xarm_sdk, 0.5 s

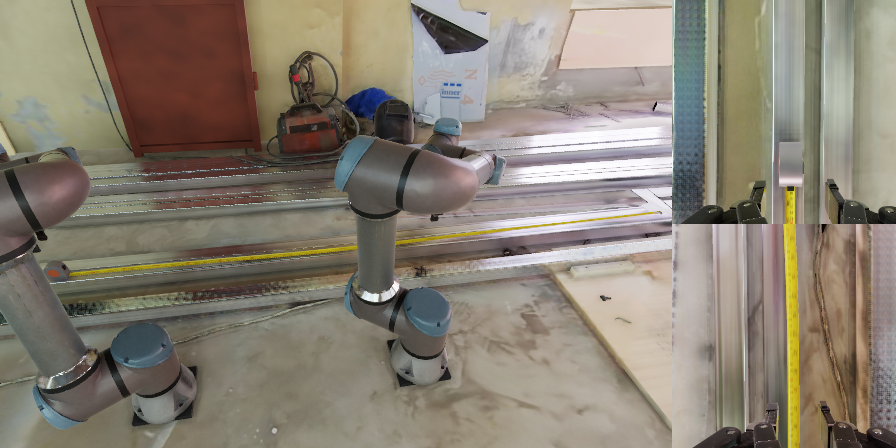R 403 -483 183, 0 1 -100, -100 2 0, 35. L 432 715 192, -1 0 -100, 100 0 -1, 50. Camera -620 -10 1003, 77 -12 -62, -15 -99 0
right.set_servo_cartesian([403.0, -483.1, 183.2, 179.8, 0.3, -90.9])
right.set_gripper_position(336)
left.set_servo_cartesian([431.8, 714.5, 192.1, -179.5, 0.3, 89.8])
left.set_gripper_position(487)

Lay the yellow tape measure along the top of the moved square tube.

right.set_servo_cartesian([402.8, -483.9, 184.5, 180.0, 0.3, -90.9])
right.set_gripper_position(327)
left.set_servo_cartesian([432.0, 714.7, 193.8, -179.7, 0.2, 89.8])
